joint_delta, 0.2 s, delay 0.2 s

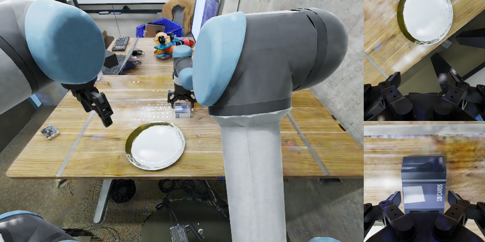R joints -168 -51 85 -124 -90 11, 649 21 44, 0 0 -100, 0 -100 0, 85. L joints -203 -116 117 -90 -91 17, 326 253 306, -2 -1 -100, -64 -77 2, 85. Camera -4 30 628, 69 -1 -72, -1 -100 -1

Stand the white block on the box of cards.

R459391615491500458501
